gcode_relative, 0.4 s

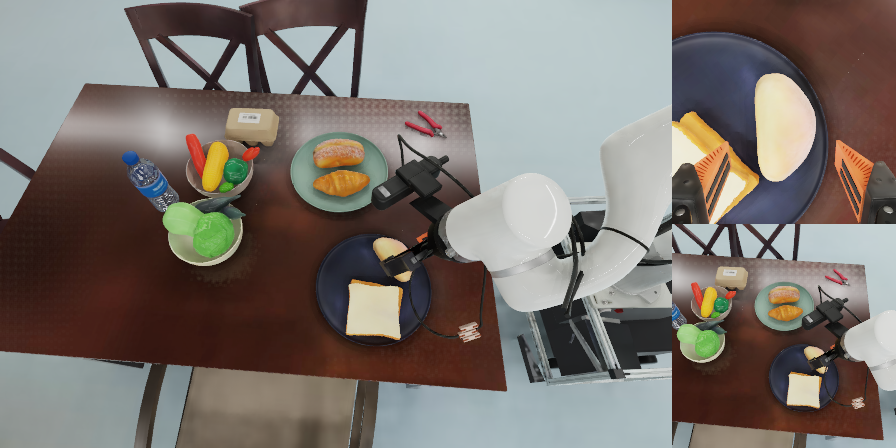R 689 15 86, 17 -25 -95, -84 -54 0, 92. Camera 851 297 797, -2 -45 -89, -100 5 0

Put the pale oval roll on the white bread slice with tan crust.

G91 G1 X5.1 Y-9.1 Z-34.4 A0.1 B-0.1 C0.0 S82.2
